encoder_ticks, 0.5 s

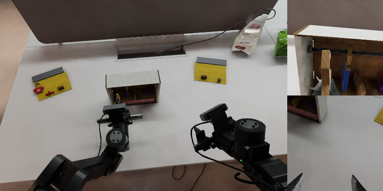R joints 10 74 51 -15 -9 -8, 374 -211 172, 72 29 -63, 37 -93 1, 58. L joints -32 132 65 72 -36 -1, 516 75 111, 100 3 2, 3 -100 8, 7. Camera 164 0 748, 51 -3 -86, -6 -100 0
2161,2887,2625,1882,1947,1959,58,1681,3554,2786,2862,1644,2038,7

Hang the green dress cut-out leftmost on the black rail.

2157,2877,2605,1910,1989,2006,58,1690,3567,2800,2846,1644,2083,0
